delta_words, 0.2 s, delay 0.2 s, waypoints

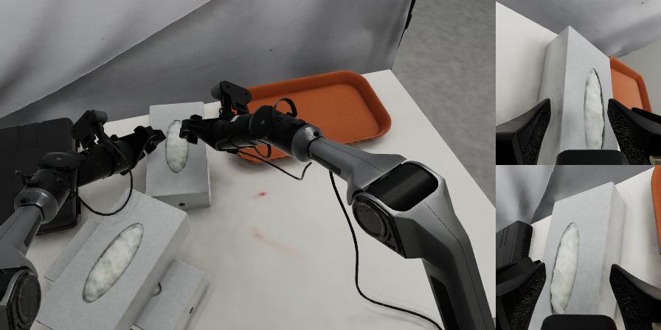R -100 644 541, -65 62 44, 75 63 22, 71. L -208 650 525, 42 53 74, 71 -70 10, 65. Camera 733, 0 81 59, 100 0 0

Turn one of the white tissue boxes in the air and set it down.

R right 29 down 14 away 20 tipaway 2 cw 3 tipright 3 open 1 L right 7 down 9 near 16 tipnear 3 cw 4 tipright 3 open 1
